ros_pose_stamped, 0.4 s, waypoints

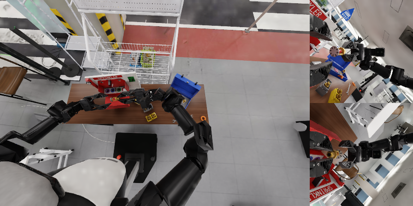R 417 -31 278, -7 97 -21, 75 19 63, 16. L 410 45 263, 19 -98 9, -75 -20 -63, 49. Camera 240 -253 854, 26 0 -97, 2 -100 0
right_pose: {position: {x: 0.4173, y: -0.0306, z: 0.2780}, orientation: {x: -0.300, y: -0.718, z: -0.560, w: 0.285}}
right_gripper: {position: 0.0161}
left_pose: {position: {x: 0.4100, y: 0.0451, z: 0.2625}, orientation: {x: 0.347, y: -0.580, z: 0.693, w: 0.250}}
left_gripper: {position: 0.0486}

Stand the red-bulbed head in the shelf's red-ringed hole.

right_pose: {position: {x: 0.4173, y: -0.0306, z: 0.2780}, orientation: {x: -0.301, y: -0.718, z: -0.560, w: 0.285}}
right_gripper: {position: 0.0000}
left_pose: {position: {x: 0.4120, y: 0.0299, z: 0.2643}, orientation: {x: 0.346, y: -0.580, z: 0.693, w: 0.250}}
left_gripper: {position: 0.0474}
